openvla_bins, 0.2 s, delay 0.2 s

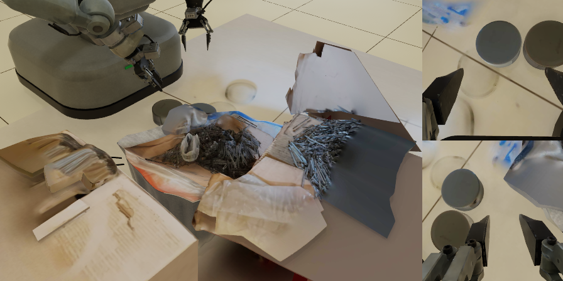R -164 -177 1238, 49 56 66, 3 75 -66, 32. L -55 -343 1449, 4 99 12, -99 2 17, 83. Camera 927, 1 -77 -64

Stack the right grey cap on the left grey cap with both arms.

121 127 146 126 113 106 96 120 134 138 143 138 136 196
